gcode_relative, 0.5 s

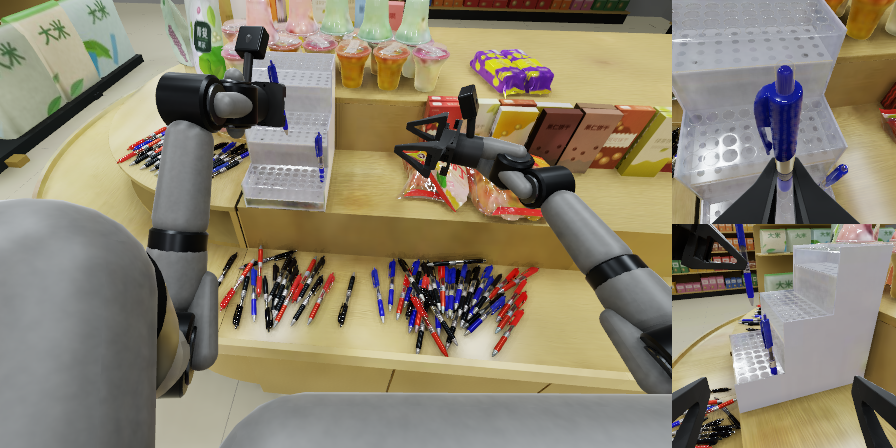R 624 -74 323, 38 93 0, 93 -38 -1, 89. L 650 168 375, 86 -28 -43, -28 -96 7, 10. Base. Camera 65 59 661, 70 0 -72, 0 -100 0

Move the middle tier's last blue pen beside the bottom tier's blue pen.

T2 G91 G1 X-3.2 Y-47.9 Z-44.3 A3.6 B2.5 C-6.6 S0.0
